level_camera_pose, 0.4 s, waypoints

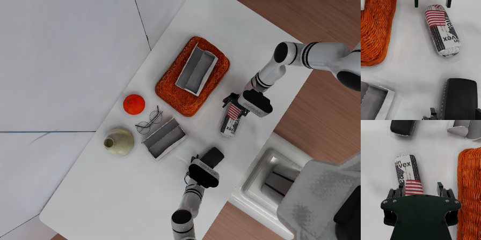R 196 908 73, -27 89 -37, -83 -2 56, 62. L 88 927 -130, 25 89 37, 81 1 -58, 63. Camera 997, 0 100 4, 100 0 0
R549727268473589463417498556062 L522732218525589537581501442063

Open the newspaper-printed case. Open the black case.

R551730264480590461411500545063 L524732216529589534576501435063
